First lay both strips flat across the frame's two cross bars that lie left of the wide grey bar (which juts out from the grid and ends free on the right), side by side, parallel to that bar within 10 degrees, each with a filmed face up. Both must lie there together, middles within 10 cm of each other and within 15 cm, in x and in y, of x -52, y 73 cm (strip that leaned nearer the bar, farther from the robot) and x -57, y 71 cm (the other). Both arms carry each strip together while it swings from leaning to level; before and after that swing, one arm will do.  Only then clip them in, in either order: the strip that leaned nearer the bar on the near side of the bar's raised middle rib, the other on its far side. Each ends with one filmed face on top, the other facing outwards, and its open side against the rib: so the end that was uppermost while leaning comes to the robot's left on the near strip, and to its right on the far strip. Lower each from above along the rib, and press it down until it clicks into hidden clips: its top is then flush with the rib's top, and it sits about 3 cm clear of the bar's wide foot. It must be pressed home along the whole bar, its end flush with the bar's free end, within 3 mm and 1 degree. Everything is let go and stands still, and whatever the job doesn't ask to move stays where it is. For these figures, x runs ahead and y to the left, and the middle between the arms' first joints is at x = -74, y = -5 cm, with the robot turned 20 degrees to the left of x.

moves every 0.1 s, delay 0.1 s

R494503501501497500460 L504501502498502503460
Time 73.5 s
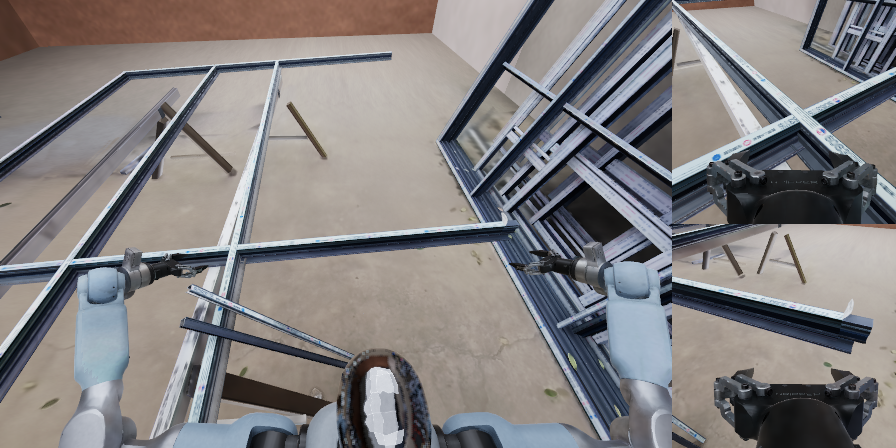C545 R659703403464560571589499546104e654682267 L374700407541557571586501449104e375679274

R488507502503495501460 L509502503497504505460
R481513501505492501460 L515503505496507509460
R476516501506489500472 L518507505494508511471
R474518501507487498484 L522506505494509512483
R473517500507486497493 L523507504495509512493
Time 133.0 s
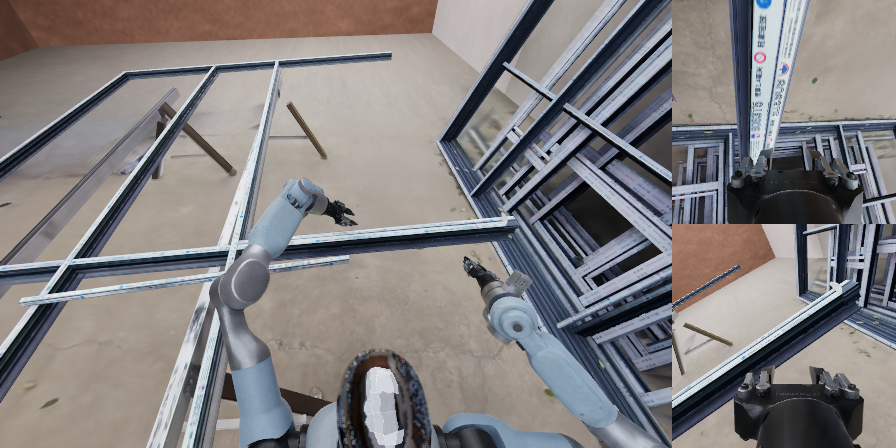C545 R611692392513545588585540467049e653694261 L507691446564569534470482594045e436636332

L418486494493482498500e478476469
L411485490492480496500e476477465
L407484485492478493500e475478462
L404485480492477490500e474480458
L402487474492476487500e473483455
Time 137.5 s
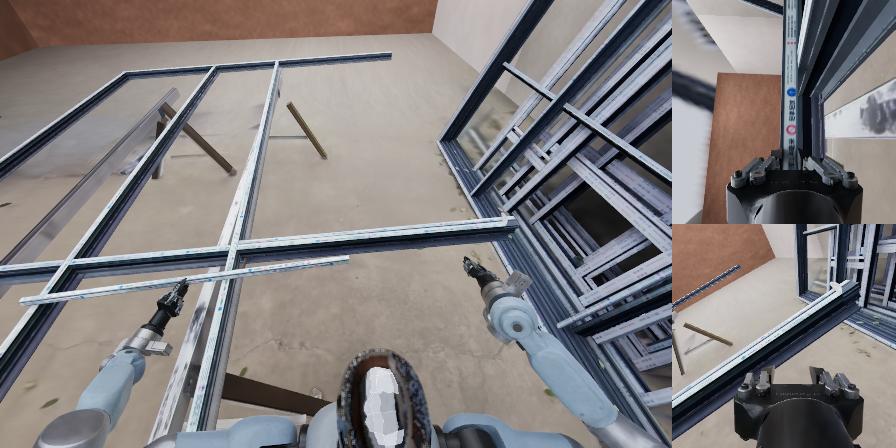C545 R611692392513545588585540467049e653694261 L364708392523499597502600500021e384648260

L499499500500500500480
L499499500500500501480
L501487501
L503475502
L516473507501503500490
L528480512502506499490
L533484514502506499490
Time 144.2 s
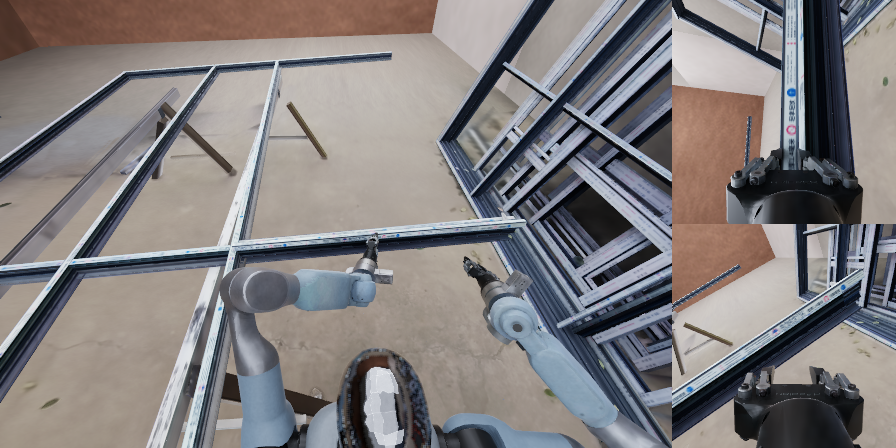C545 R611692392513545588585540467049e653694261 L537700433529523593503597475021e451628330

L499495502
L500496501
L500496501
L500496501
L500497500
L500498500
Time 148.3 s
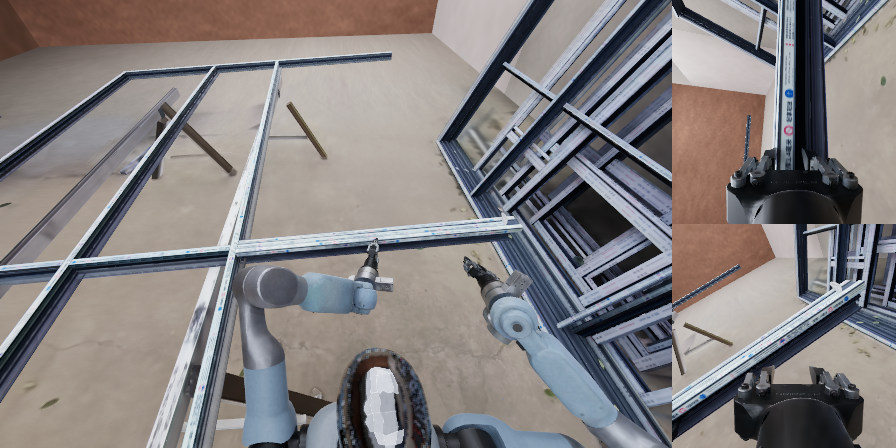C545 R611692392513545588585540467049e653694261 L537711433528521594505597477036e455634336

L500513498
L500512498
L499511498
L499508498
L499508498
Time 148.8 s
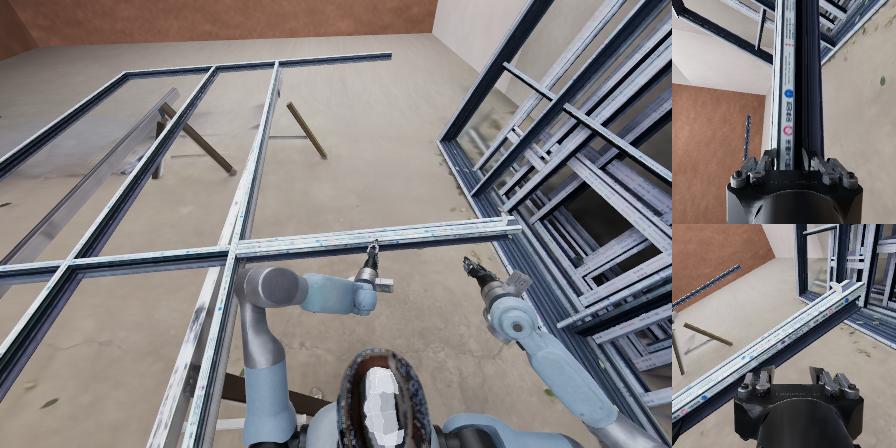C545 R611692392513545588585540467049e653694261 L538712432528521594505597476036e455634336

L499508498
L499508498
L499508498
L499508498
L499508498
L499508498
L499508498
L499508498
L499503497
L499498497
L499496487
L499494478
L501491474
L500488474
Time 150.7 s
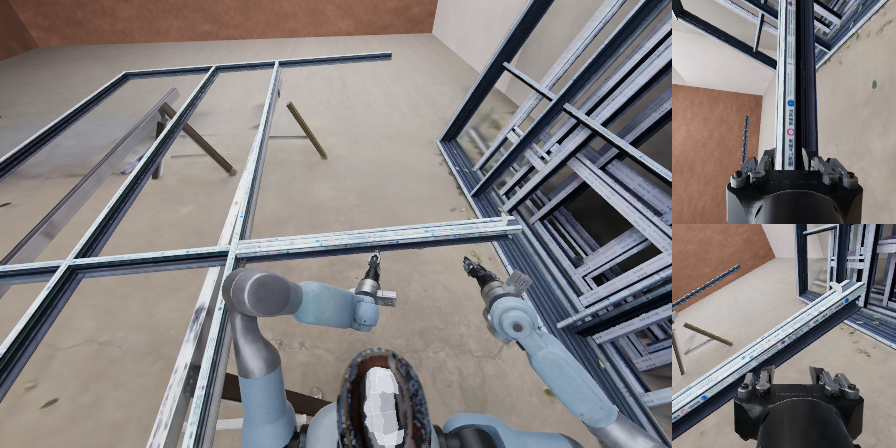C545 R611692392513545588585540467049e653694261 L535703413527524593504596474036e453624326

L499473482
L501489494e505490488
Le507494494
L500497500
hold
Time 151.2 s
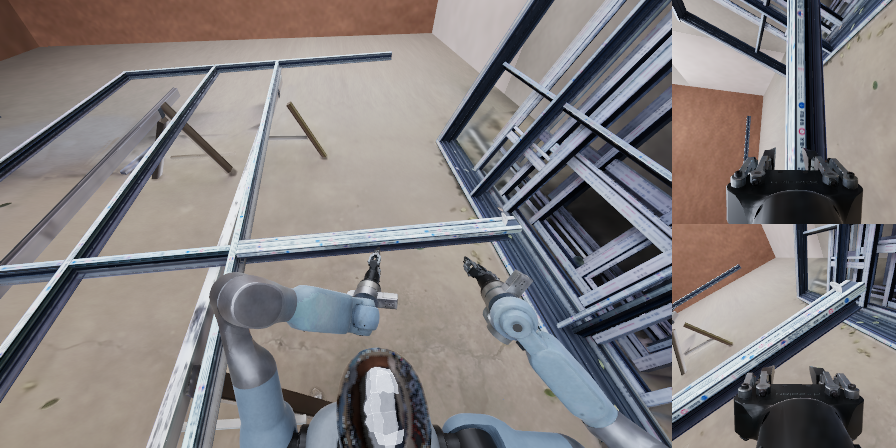C545 R611692392513545588585540467049e653694261 L535699410528523593504597474036e451619320

L500498500
hold
hold
hold
hold
hold
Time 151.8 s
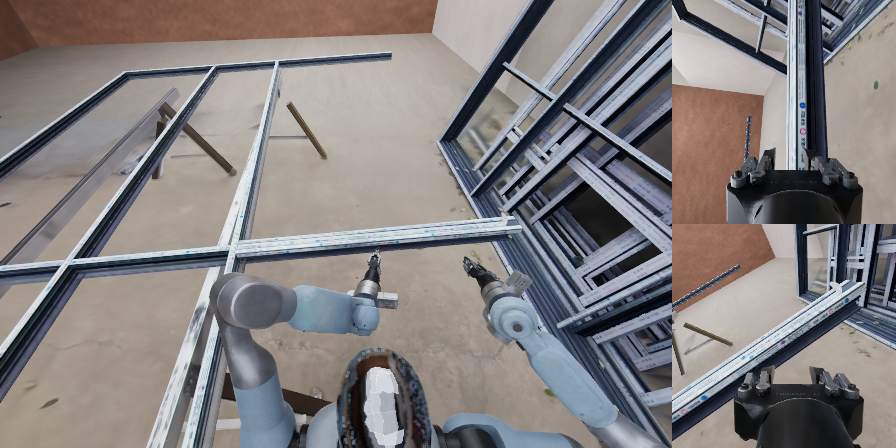C545 R611692392513545588585540467049e653694261 L535698410528523593504597475036e451619320

hold
hold
hold
hold
hold
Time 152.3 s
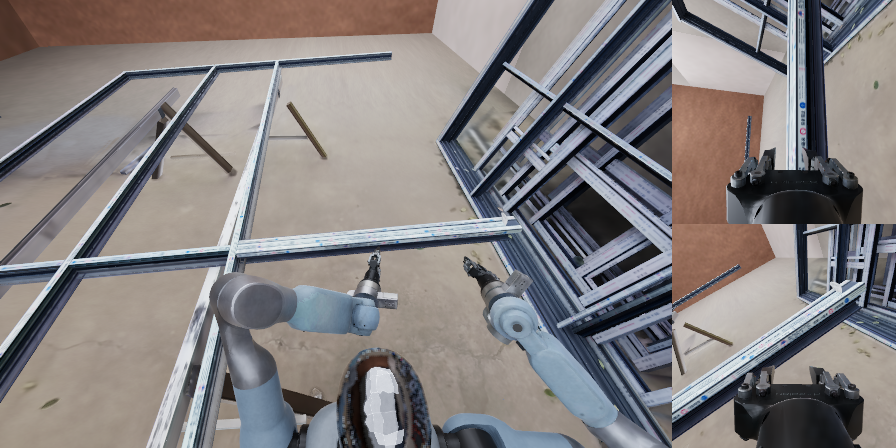C545 R611692392513545588585540467049e653694261 L535698410528523593504597475036e451619320

hold
hold
hold
hold
hold
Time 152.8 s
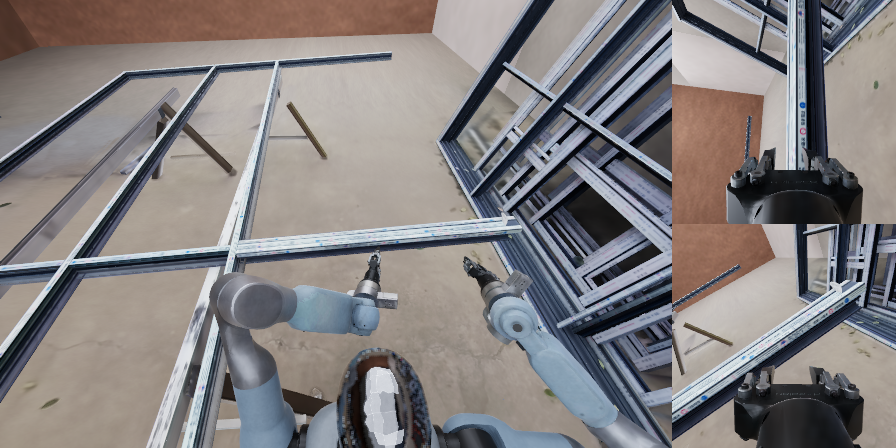C545 R611692392513545588585540467049e653694261 L535698410528523593504597475036e451619320

done
